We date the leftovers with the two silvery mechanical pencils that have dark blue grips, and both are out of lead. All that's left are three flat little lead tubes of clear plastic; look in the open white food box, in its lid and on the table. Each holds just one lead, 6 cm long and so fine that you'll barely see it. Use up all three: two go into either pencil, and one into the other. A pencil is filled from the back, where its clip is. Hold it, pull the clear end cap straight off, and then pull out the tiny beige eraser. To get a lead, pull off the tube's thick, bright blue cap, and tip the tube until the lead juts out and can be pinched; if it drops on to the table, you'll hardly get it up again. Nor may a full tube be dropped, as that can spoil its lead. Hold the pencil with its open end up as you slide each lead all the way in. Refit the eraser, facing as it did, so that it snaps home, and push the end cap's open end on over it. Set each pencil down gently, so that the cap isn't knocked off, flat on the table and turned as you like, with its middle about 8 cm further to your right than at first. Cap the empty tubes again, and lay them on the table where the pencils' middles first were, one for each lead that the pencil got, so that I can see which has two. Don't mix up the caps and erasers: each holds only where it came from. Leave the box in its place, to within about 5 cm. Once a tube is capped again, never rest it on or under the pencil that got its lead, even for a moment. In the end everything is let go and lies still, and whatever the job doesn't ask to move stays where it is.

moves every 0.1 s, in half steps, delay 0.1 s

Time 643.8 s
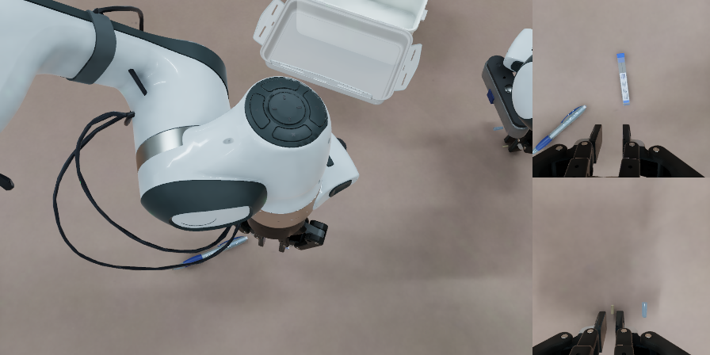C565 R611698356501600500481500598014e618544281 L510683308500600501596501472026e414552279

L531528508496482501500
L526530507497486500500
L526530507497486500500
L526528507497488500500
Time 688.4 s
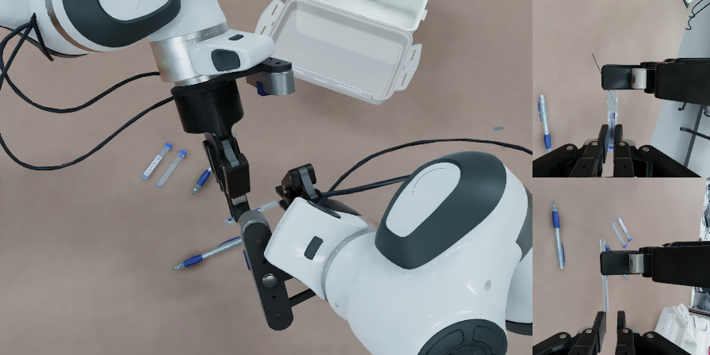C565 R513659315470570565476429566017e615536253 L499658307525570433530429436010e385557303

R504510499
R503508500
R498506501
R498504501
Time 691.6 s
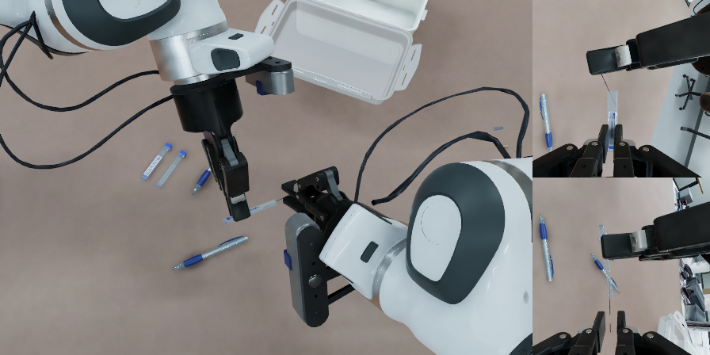C565 R514662318450557565490422561017e615537255 L498658308524571434530430436010e386557303

R520504502503496516500
R516502500502498509500
R513500497502498506500
R510498497
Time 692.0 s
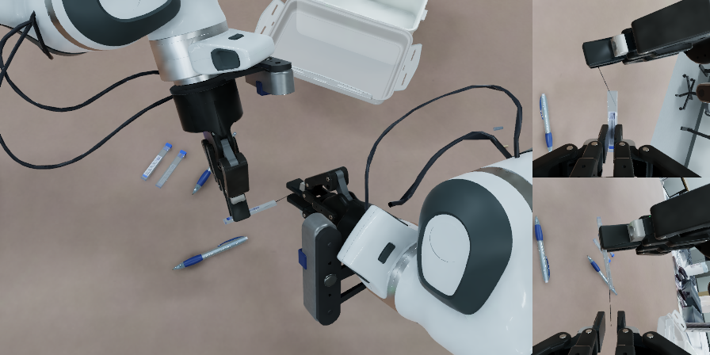C565 R515663319446553565494420560017e615537255 L498658308524571434530429436010e386557303

R510498494
R510500494
R509496495
R505494496
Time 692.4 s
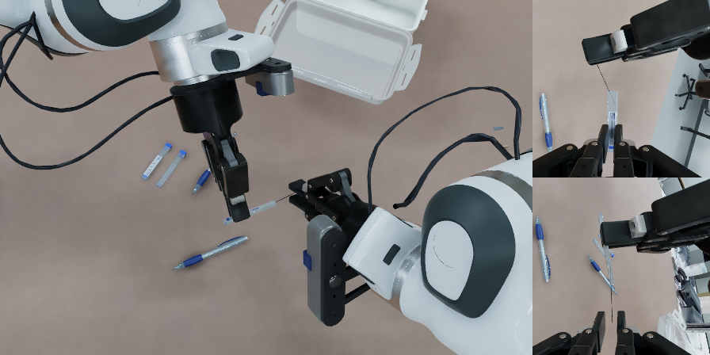C565 R516664319445552565495420560017e615537255 L498658307524571434530429436010e386557303

R502490496
R500490497
R502490499
R503490500
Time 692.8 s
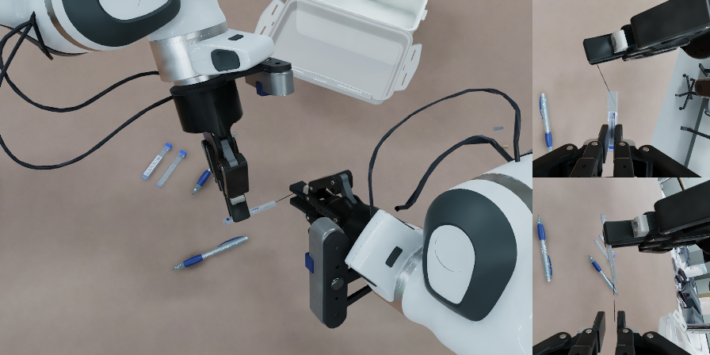C565 R516664318444552565495420560017e615537255 L498658307524571434530429436010e386557303

R503492500
R503494500
hold
hold
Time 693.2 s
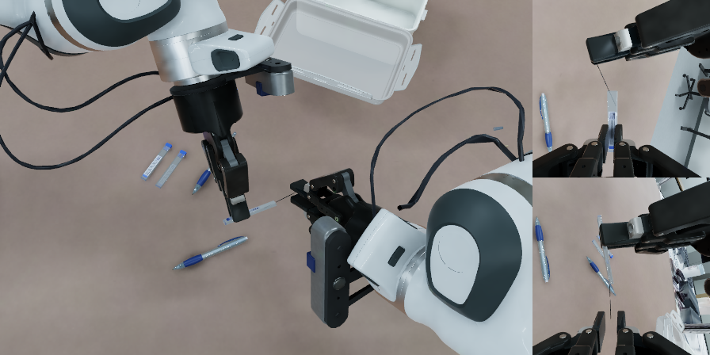C565 R517663318444551565495420559017e615536255 L498658307524571434530429436010e386557303

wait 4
R497504500
R496504501
R496506501
R496506501
R496506501
R496506501
R496506501
R496506501
R496506501
R496506501
R496506501
R494506500
R493506501
R493506501
R494506502
R494504502
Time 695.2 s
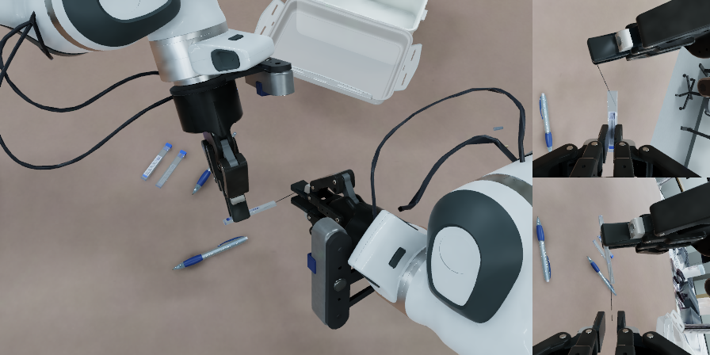C565 R517663318444551565495420559017e615536255 L498658307524571434530429436010e386557303

R494502502
hold
hold
hold
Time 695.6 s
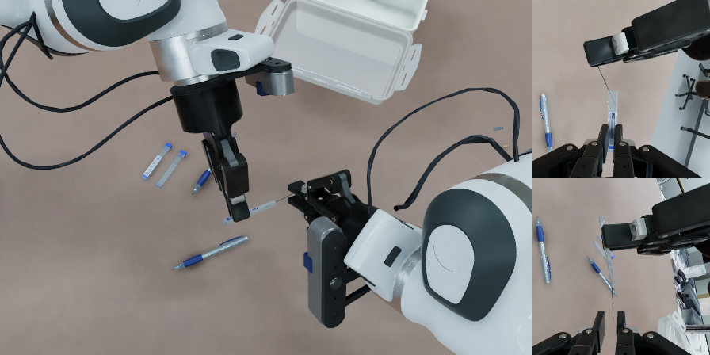C565 R516664318444552565495420560017e615537255 L498658308524571434530430436010e386557303

hold
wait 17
R503498500500500500484
R503498500500500500484
R503498500500500500484
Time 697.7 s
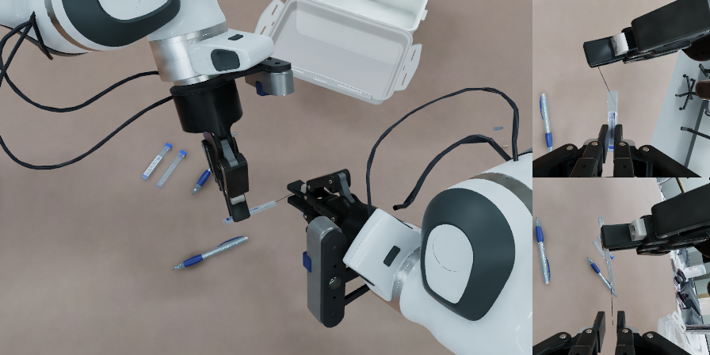C565 R516664319444552565495420560009e614537255 L498658308524571434530430436010e386557303

hold
hold
hold
hold
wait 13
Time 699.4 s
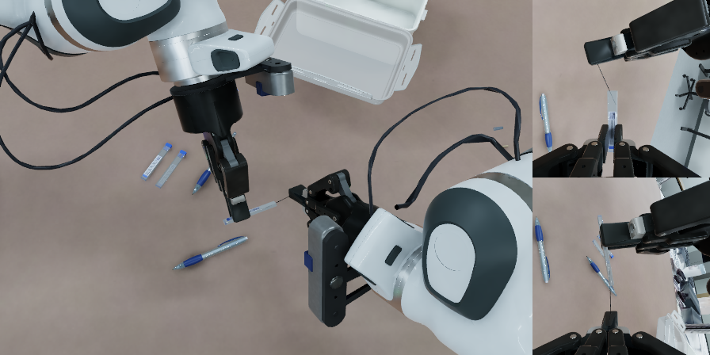C565 R516664319444552565495420560001e615537255 L498658307524571434530429436010e386557303

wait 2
R503502500
R505502503
R511504507
R516506510
R513506510
R513506510
R512504508
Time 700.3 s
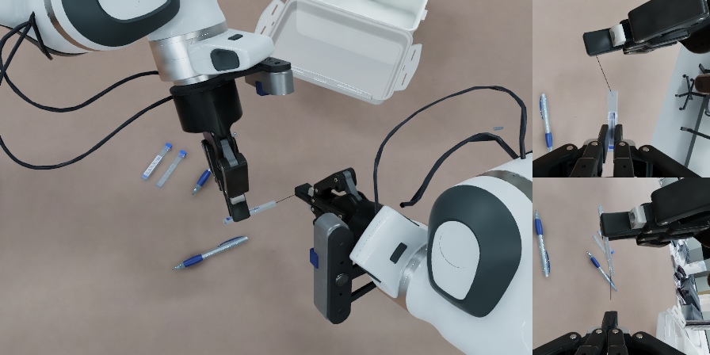C565 R518664320445552565495420560001e615537255 L498658308524571434530429436010e385557303

R513504510
R512504508
R508504506
R502500506
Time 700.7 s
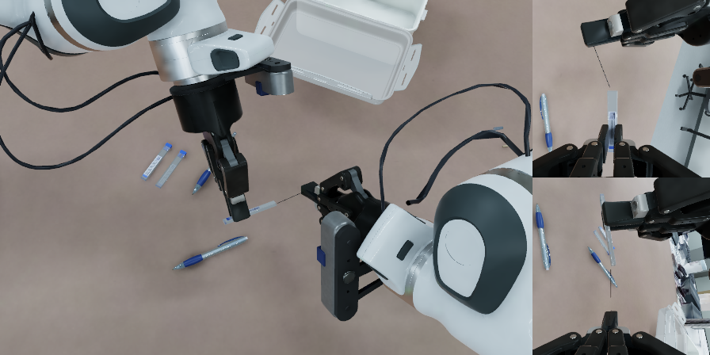C565 R521665321445553565494420560001e616536255 L498658308524571434530429436010e385557303

R498498504
R497496505
R497496505
R498496507
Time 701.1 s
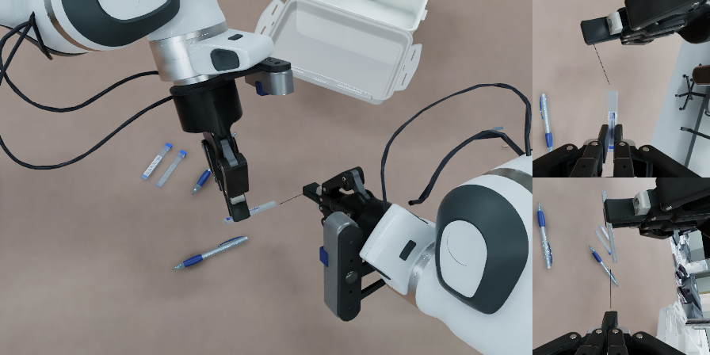C565 R521666321445553565494420560001e616536256 L498658308524571434530429436010e385557303

R498496504
R497498503
hold
R496500498
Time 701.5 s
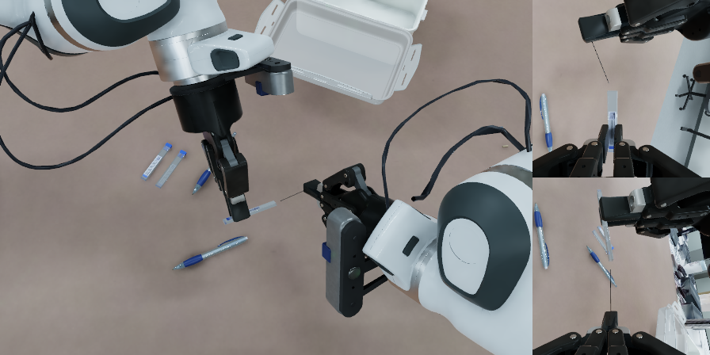C565 R521665322444552565495420560001e616536256 L498658308524571434530429436010e385557303

hold
hold
hold
hold
hold
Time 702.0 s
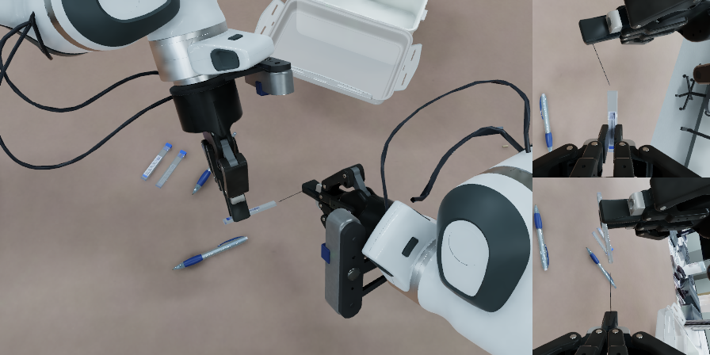C565 R521665321444551565495420560001e616536256 L498658308524571434530429436010e385557303

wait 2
R522508513499500496500
R542516528496502493500
R566512536490506479500
R583506537483510467500
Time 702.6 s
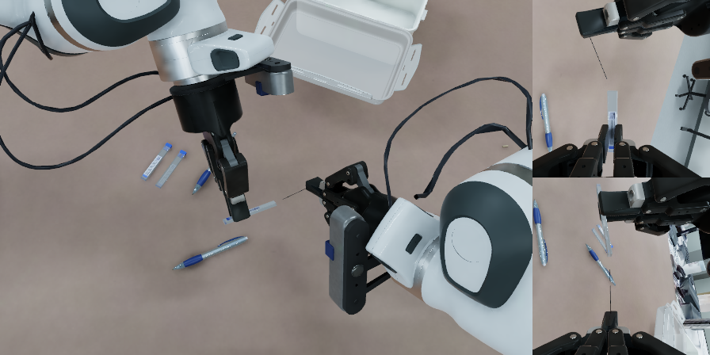C565 R523666323445552565494420560001e616536256 L498658308524571434530429436010e385557303

R589494537481512459500
R586478537478512456500
R575474533479512460500
R552476524483506470500
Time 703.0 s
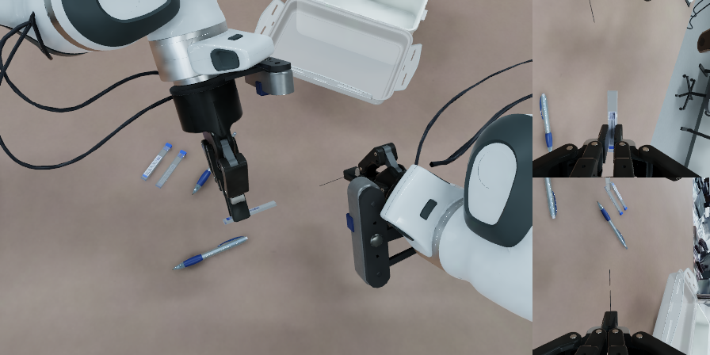C565 R537667328462568563483428568001e621535256 L498658308524571434530429436010e385557303

R548482520484506472500
R540492511486504478500
R549492511487506475500
R545492510488504479500
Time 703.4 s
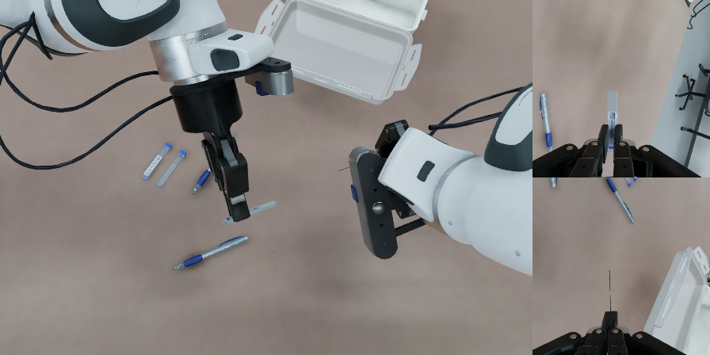C565 R544665332475577559477436573001e624534255 L498658308524571434530429436010e385557303

R560486515485506473500
R575482523482508466500
R588480530481510459500
R595478530478510456500 L495510504508500504500
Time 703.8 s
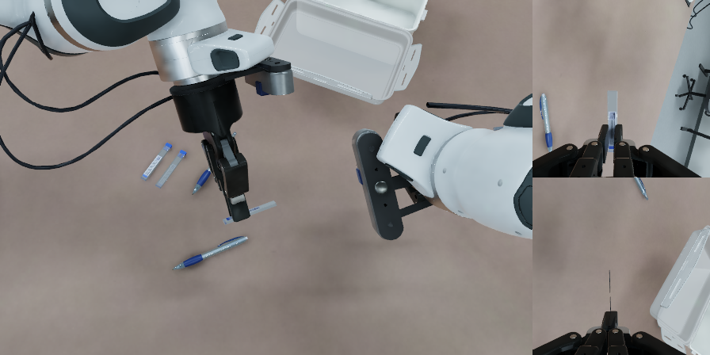C565 R552665335489584553472446579001e627534253 L498658308524571434530429436010e386557303

R593478526478510456500 L491520511518500506500
R560482515483506470500 L480536520533502511500
R526486509489502483500 L471548527545500517500
R500490506493498495500 L462554532552500522500
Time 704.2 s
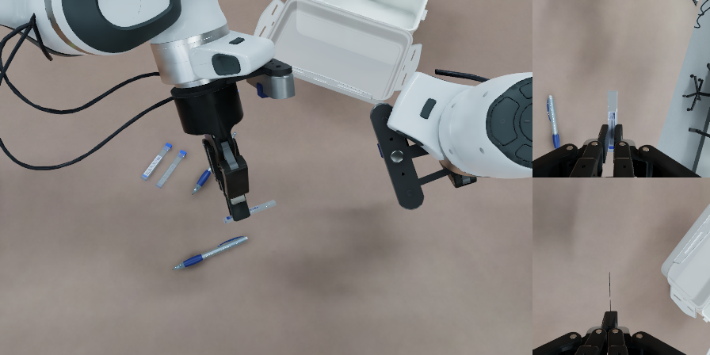C565 R566663339510588546467459585001e630533250 L498660309523575438530434431010e386556301

R493494504495498497500 L456556535556498523500
R491494505 L453554537557498525500
R491494505 L451552538559498524500
R490494506 L451552538559498524500
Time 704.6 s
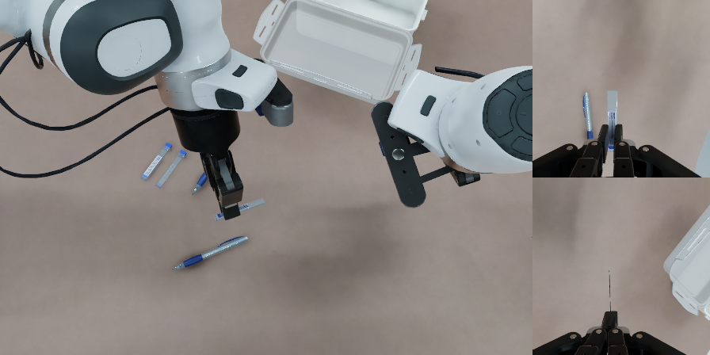C565 R567662339512589545466461586001e630533250 L494669313515590459534456417010e390550294

R491496505 L454550539558496522500
R494500502 L454556536556496520500
R497502500 L457560536552498519500
R500504500 L467568526540498513500
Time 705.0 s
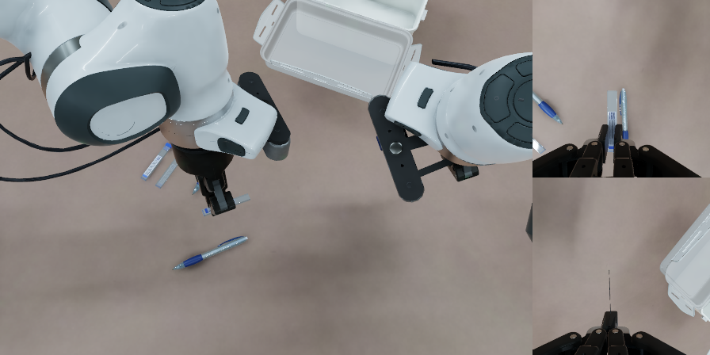C565 R566661339512589544466462586001e630533250 L488678319504599485537485408010e394547287

R500506500 L476570518525498508500
R498504501 L485556510514496504500
R498504501 L491554508506496500500
R498504501 L497554505
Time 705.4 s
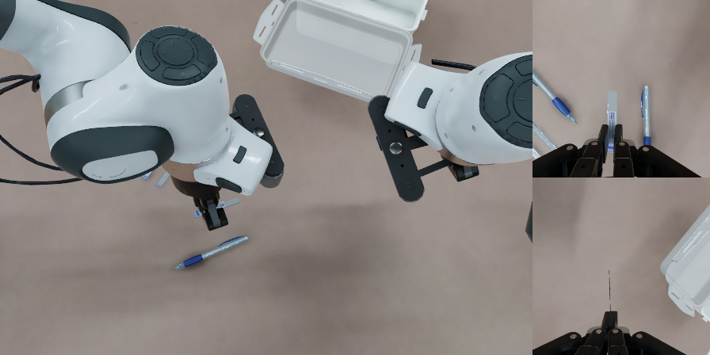C565 R566661339512589544466462586001e630533250 L485686321499600499537499407010e398547286

R498504501 L501554504
R498504501 L503546500
R498504501 L504542499
L507536499
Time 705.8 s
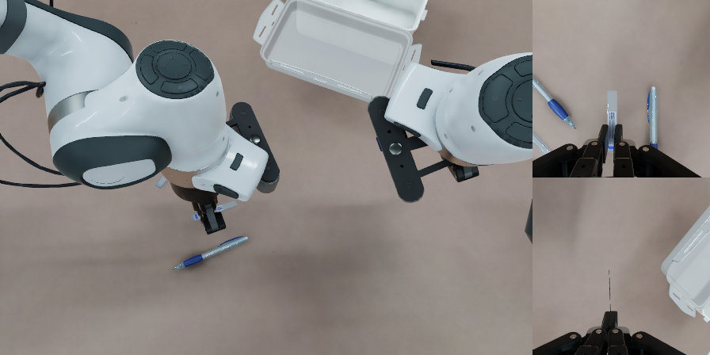C565 R566662339512589544466463586001e630533250 L484691321499600499537499407010e400549288

L506530500
L507530502
L507530502
L507528502
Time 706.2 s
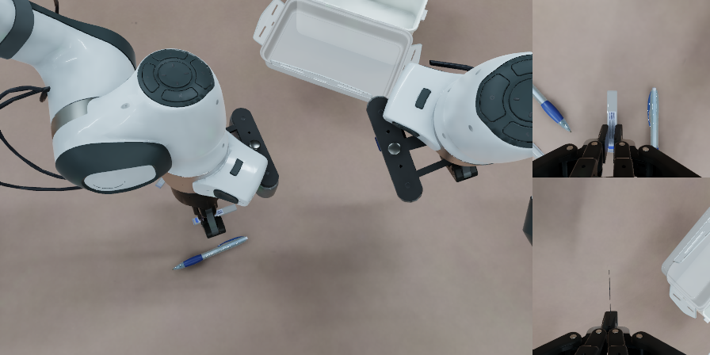C565 R566662339512589543465463586001e630533250 L484694321499600499537499407010e401551289

L507526502
L508524504
L508524504
L508522504
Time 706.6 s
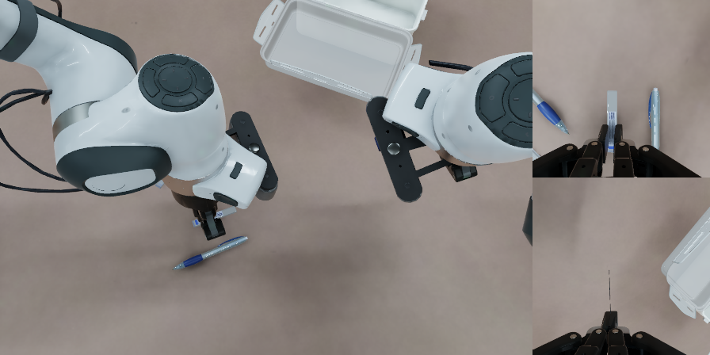C565 R565662339512589544465463586001e630533250 L484695321499600499537499407010e401551290

L508520504
L510518502
L509516505
L510514502
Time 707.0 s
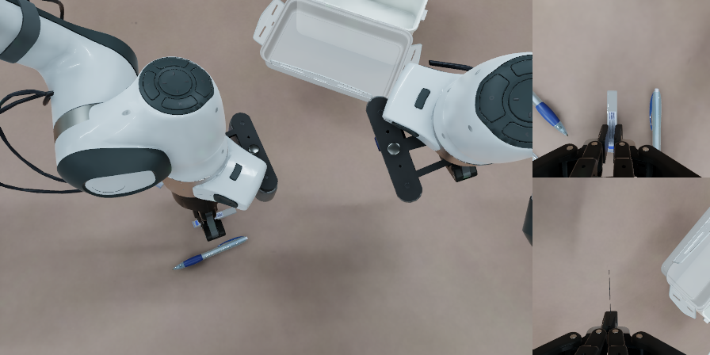C565 R565662339512589544465463586001e630533250 L484696321499600499538500407010e402552290

L507510502
L504506502
hold
hold
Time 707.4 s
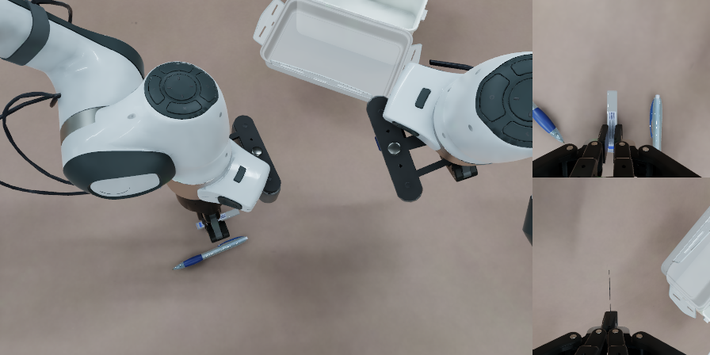C565 R566662339512589544466463586001e630533250 L485698321500600499538499408010e403553292

L498496501
L497496500
L497496500
L497496500
L497496500
L497496500
L497496500
L497496500
L497496500
L497496500
L497496500
L497496500
L497496500
L497496500
L497498500
L496498498
L497500497
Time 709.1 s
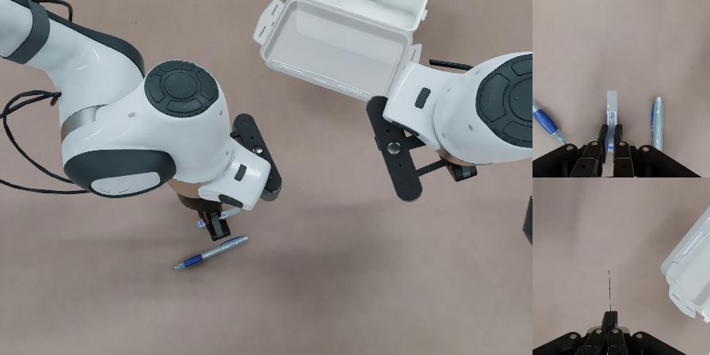C565 R565662339512589544466462586001e630533250 L485698322500600500539500408010e403553292

L497500497
L496500495501500502507
L495500497501500502507
L495476497501500502507
L497454497
L490428479
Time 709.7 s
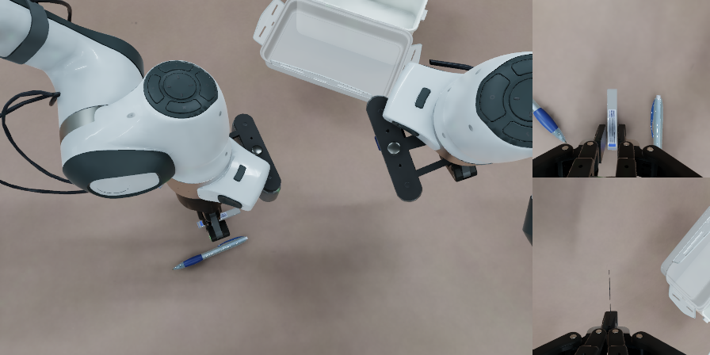C565 R565662339512589544466462586001e630533250 L485697322500600500538500408017e402552291

L481410459498496501500
L469428435497494500511
L461450428497496500511
L458476431498496501510
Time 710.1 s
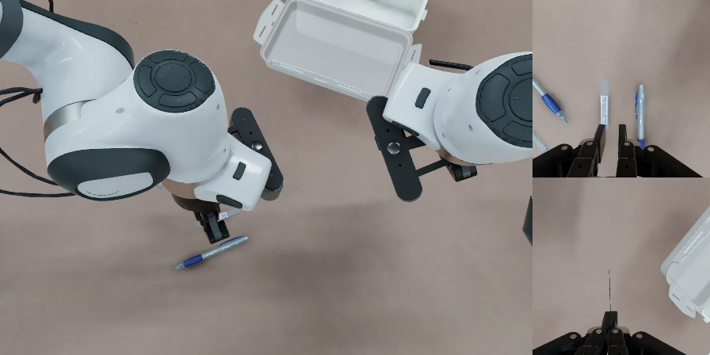C565 R565662339512589544466462586001e630533250 L484687316500600501540501408023e399547284

L465490440
L480494457497494497500
L491504468496494495500
L499508480498494494500
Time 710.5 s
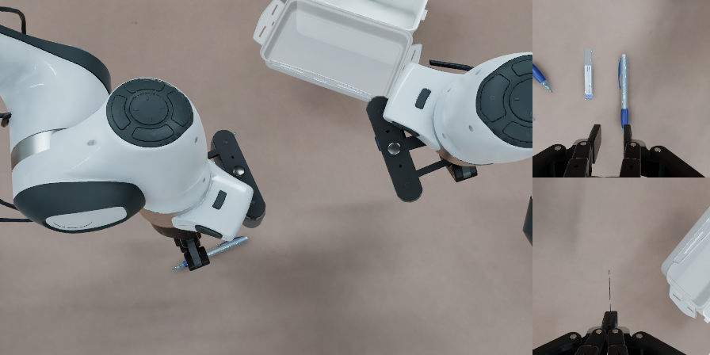C565 R566662339512589544466463586001e630533250 L478685308497600501540502408028e396542276

L503512485498494494500
L507514486498494494500
L508514488498496494500
L509516489498496494500
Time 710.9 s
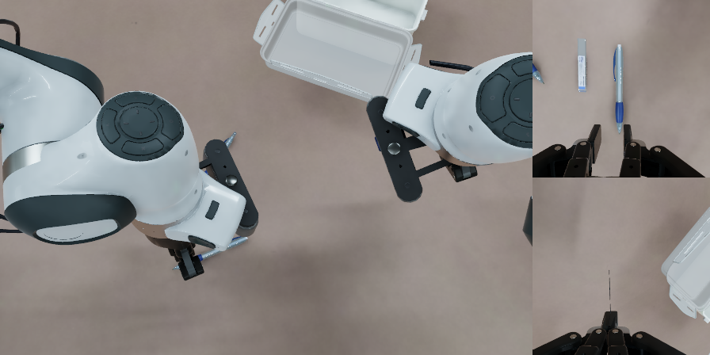C565 R566662339512589543466463586001e630533250 L477687305497600501542502409028e396541276

L511518491498498494500
L513514494
L516512497
L516510500
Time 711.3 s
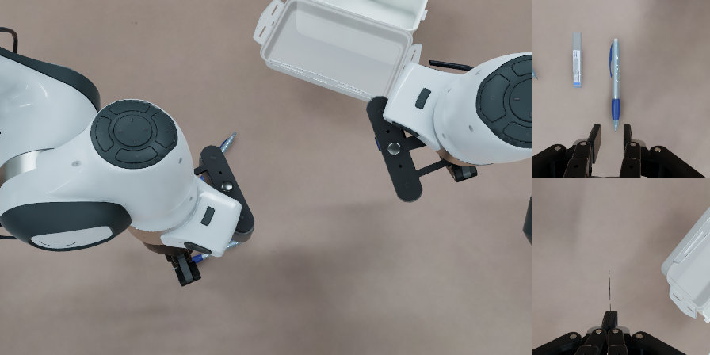C565 R566662339512589543466463586001e630533250 L475688304498600500542501409028e396541276

L517508501
L517508501
L517508501
L516508500
L512510498
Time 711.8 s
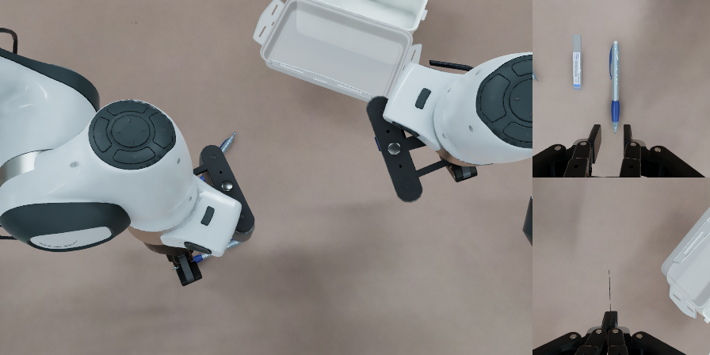C565 R566662339512589543466463586001e630533250 L476688304499600500543501410028e396542276

L509508498
L507504499
L507500502
L507498505
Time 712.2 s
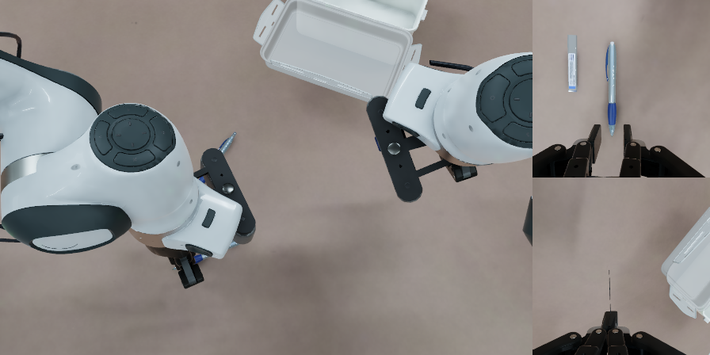C565 R566662339512589543466463586001e630533250 L477690303500600499543500410028e397542277

L504496505
L503498503
hold
hold
